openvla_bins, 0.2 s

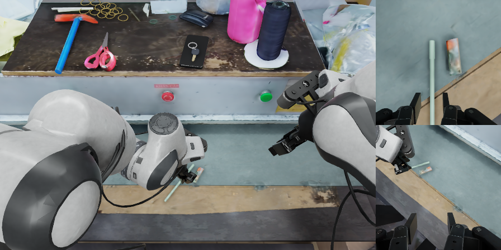R 223 49 700, -31 39 87, 76 -45 47, 44. L -29 173 965, 8 51 86, 82 46 -35, 33. Camera 933, 0 -59 -80

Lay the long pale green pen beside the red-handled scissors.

143 127 143 135 122 118 126 128 128 128 128 128 128 93
